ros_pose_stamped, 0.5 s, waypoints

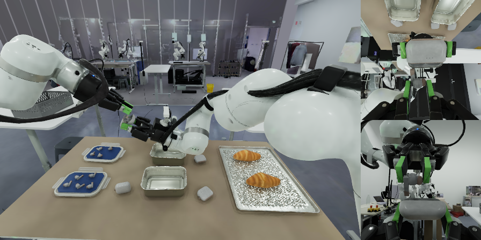R 459 172 299, -13 89 43, 99 14 1, 60. L 449 148 357, 11 -78 -61, 99 13 0, 23. Camera -83 -43 575, 90 0 -44, 1 -100 1
right_pose: {position: {x: 0.4591, y: 0.1716, z: 0.2988}, orientation: {x: -0.348, y: -0.403, z: -0.557, w: 0.637}}
right_gripper: {position: 0.0598}
left_pose: {position: {x: 0.4493, y: 0.1482, z: 0.3575}, orientation: {x: 0.592, y: 0.675, z: -0.289, w: 0.333}}
left_gripper: {position: 0.0232}

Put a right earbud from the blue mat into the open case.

right_pose: {position: {x: 0.4591, y: 0.1715, z: 0.2988}, orientation: {x: -0.348, y: -0.403, z: -0.557, w: 0.637}}
right_gripper: {position: 0.0194}
left_pose: {position: {x: 0.4505, y: 0.1511, z: 0.3439}, orientation: {x: 0.592, y: 0.674, z: -0.290, w: 0.334}}
left_gripper: {position: 0.0000}
